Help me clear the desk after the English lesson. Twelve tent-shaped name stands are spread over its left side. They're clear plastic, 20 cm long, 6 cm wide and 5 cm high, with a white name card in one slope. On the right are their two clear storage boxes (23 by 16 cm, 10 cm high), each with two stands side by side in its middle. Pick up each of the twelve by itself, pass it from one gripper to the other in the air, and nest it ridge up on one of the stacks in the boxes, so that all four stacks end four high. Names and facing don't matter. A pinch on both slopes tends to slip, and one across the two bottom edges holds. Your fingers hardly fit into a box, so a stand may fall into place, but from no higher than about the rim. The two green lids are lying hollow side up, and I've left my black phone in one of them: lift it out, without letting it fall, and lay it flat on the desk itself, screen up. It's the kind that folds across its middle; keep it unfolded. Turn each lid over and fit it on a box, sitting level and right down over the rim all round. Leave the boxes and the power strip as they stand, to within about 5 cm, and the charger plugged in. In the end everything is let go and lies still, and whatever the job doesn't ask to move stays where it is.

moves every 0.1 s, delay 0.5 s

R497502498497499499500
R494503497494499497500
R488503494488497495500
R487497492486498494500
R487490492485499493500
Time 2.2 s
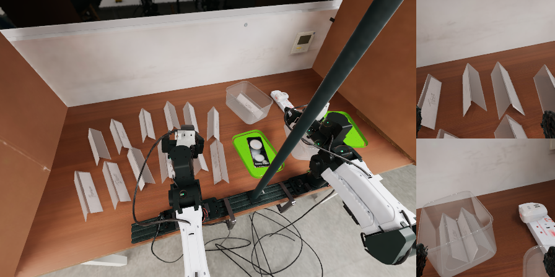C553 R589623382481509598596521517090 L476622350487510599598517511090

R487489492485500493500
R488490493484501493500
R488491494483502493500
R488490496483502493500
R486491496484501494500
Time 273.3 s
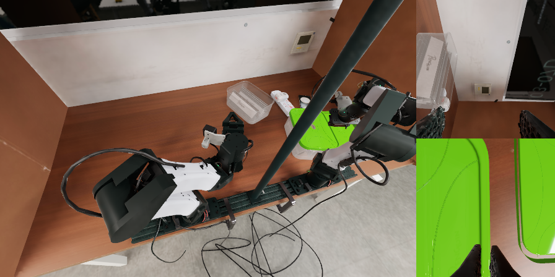C553 R635642377509591541599494491008 L520612358507502600499400502055

R497505500498500503500
R497505500498500503500
R497505500498500503500
R497505500498500503500
R497505500498501503500
R497505500498501503500
R497505500498501503500
R497505500498500503500
R497505500498500503500
R497505500498501503500
R497505499498501503514
R497505499498500503511
R496505499498500503507
R495505499498500503500
R495505499499500503500
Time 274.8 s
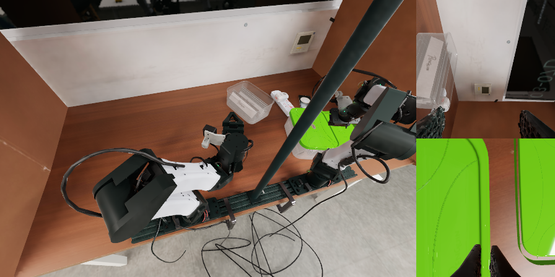C553 R635642377509591540599494491008 L520612358507502600499400502055

R495505498499500503500
R495497498498499503500
R495488499498499503500
R489470498500499503512
R484453498503499501512
R478437500507500499506
R472429501510499498500
R468429498509500499500
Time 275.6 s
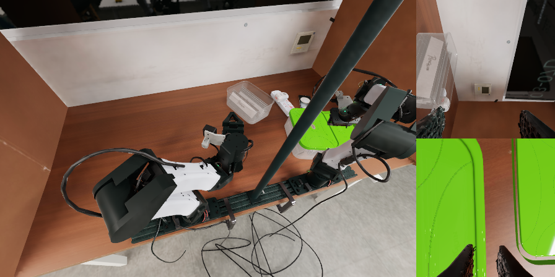C553 R635642377508592539599495490019 L520612358507502600499400502055

R468432495508501499500
R480452498507502499500
R492471501507503498500
R498486501504502499500
R498489500503501499500
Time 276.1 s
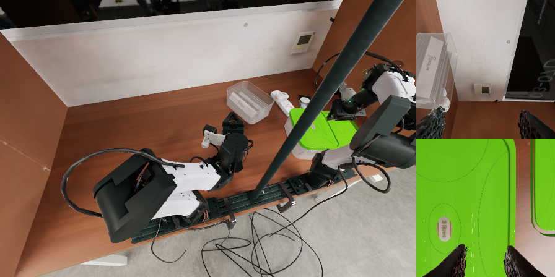C553 R626626372502594535600501492030 L520612358507502600499400502055

R498489500503500498500
R498488500504500498500
R499489500504500498500
R499492500503500499500
R499496500
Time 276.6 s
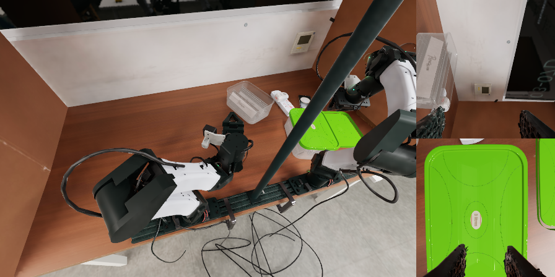C553 R619615372502592539600502491030 L520612358507502600499400502055

hold
hold
hold
R508504503500499500494
R517508506499499500494
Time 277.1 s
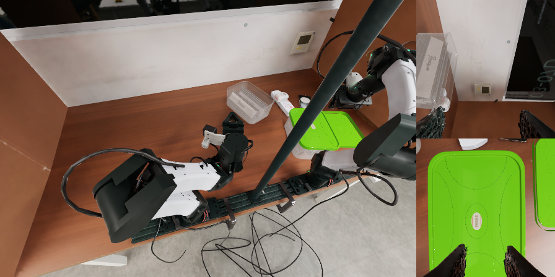C553 R619612372503591541600501491030 L520612358507502600499400502055

R528515510499499500495
R534520514
R533523513498496501500
R532526511497495502500
R532528512498495502500
R534527512498495502500
R523522508499495502500
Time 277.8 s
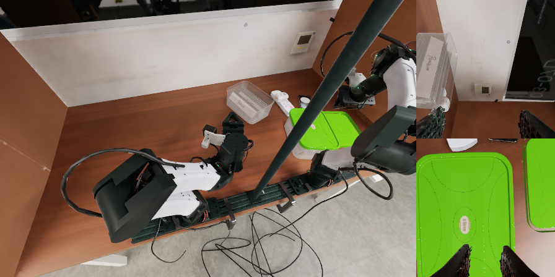C553 R625613373506591541599499488024 L520612358507502600499400502055

R524521508499495502500
R529519511500496502500
R536523513500497502500
R527517511500497502500
R527516510501497501500
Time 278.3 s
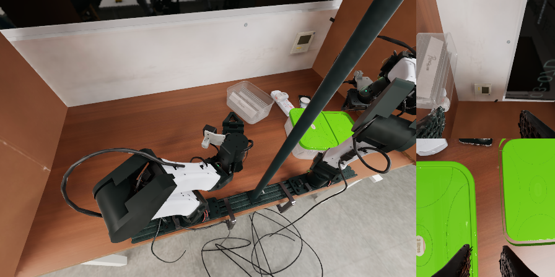C553 R640622378505592538599499489023 L520612358507502600499400502055

R532516513502497501500
R538521514501497501500
R528518509500497502500
R528517509500497501500
R533517511
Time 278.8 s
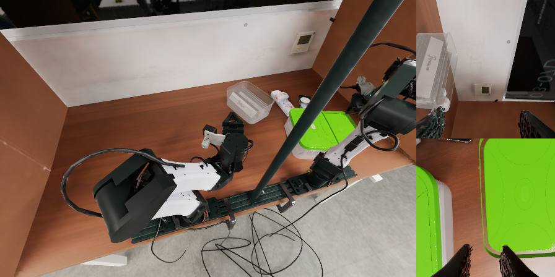C553 R651629382503593535600500491023 L520612358507502600499400502055

R539522513
R528520508
R528520509501498502500
R532519511501498501500
R537522512
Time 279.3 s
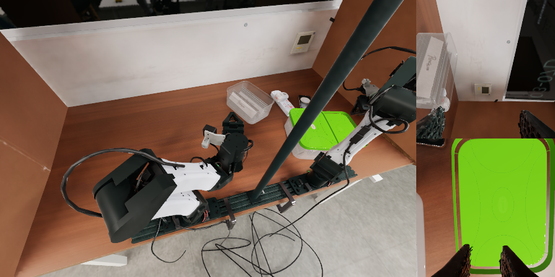C553 R663635386503594534600499493023 L520612358507502600499400502055

R529522507500498502500
R526519506
R523516505
R521516504
R517517502500499503500
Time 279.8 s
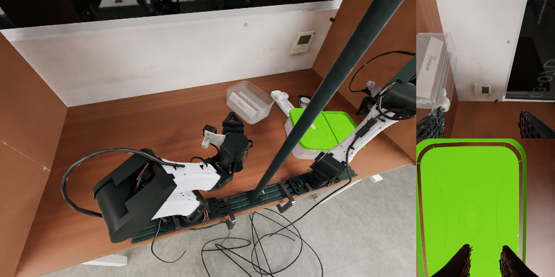C553 R676641391503594534600499493023 L520612358507502600499400502055

R515516501500499503500
R512514500500499503500
R510514499500499503500
R509514498500499503500
R509515498500499503500
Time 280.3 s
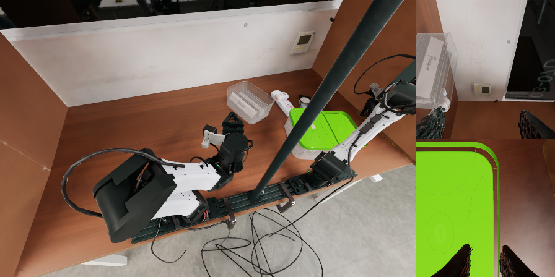C553 R686646395504594533600498494023 L520612358507502600499400502055

R509515498500499504500
R507514497500499504500
R505512496500499503500
R502511496500500503500
R502511496501500503500
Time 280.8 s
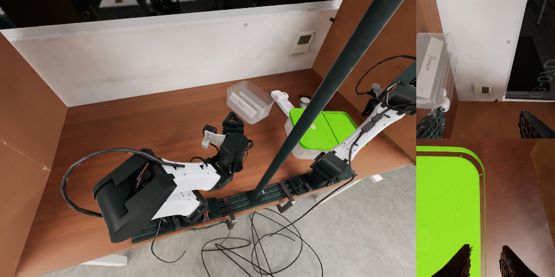C553 R690647396504594533600498495023 L520612358507502600499400502055

R502511496501500503500
R501511496500500503500
R501510496500500503500
R500508498
R499504499
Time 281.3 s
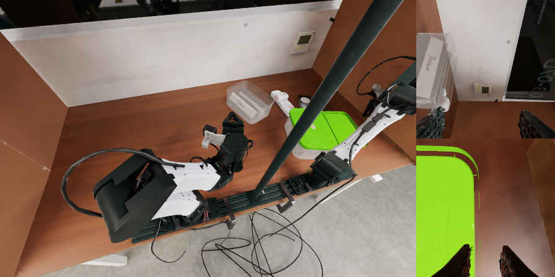C553 R692648397503594533600498496023 L520612358507502600499400502055

R499501500
hold
hold
hold
R498509497
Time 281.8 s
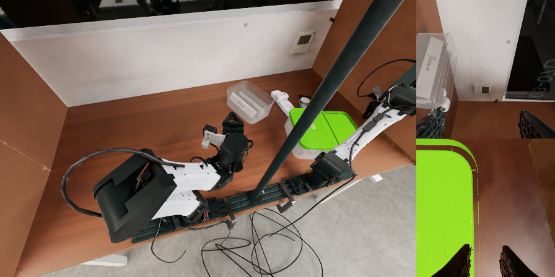C553 R692651396501595533600501495023 L520612358507502600499400502055

R496517494500499500500
R492530490
R491536489
R492531492
R493525494
R495520497
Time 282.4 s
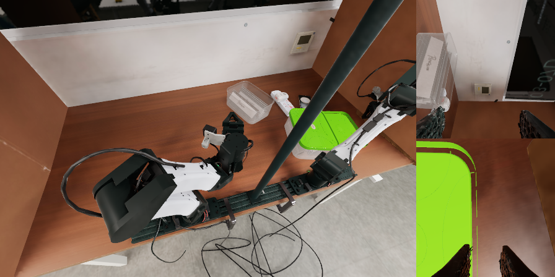C553 R693652396502594534600500496023 L520612358507502600499400502055

R496518497
R496513497
R495509497
R496506497499500502494
R495506497499500502494
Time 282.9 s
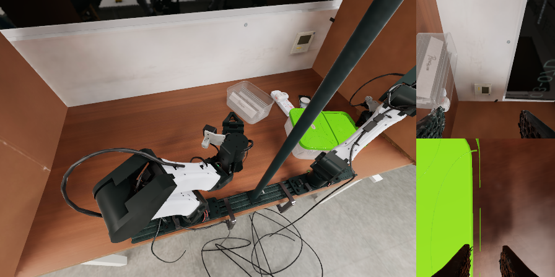C553 R691663394502594534600499496023 L520612358507502600499400502055

R496506496498500501489
R496507496498500501490
R497506496498500501493
R498505496498500501495
R499504497
